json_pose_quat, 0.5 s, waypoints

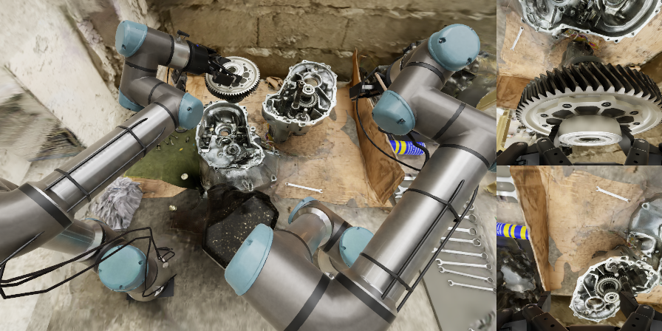R 372 -387 405, 46 1 -89, 1 100 1, 88. L 501 -13 415, 29 -74 -61, 93 37 -2, 74. Camera -135 -19 986, 48 -2 -88, -7 -100 -2
{"right": {"position": [0.372, -0.387, 0.405], "rotation": [0.239, 0.006, 0.971, 0.006], "gripper": 0.088}, "left": {"position": [0.501, -0.013, 0.415], "rotation": [0.360, 0.499, 0.747, -0.253], "gripper": 0.074}}

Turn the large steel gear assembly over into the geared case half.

{"left": {"position": [0.432, -0.065, 0.524], "rotation": [0.355, 0.548, 0.705, -0.275], "gripper": 0.034}}
